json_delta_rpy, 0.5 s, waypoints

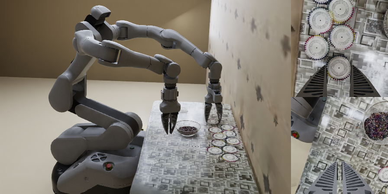R 460 -160 98, 0 0 -100, 82 57 0, 13. L 629 230 25, 4 1 -100, -92 -39 -4, 72. Base. Camera 866 -1613 834, -32 88 -34, 94 35 0

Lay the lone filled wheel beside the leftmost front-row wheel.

{"right": {"position": {"x": 0.7, "y": -0.8, "z": -0.3}, "rotation": {"roll": -0.1, "pitch": 0.0, "yaw": -0.2}, "grip": 0.11}, "left": {"position": {"x": 0.1, "y": 0.5, "z": -5.6}, "rotation": {"roll": -0.4, "pitch": 0.0, "yaw": 0.6}, "grip": 0.56}, "base": {"forward": -0.8, "left": 0.2, "turn_left": 0.0}}
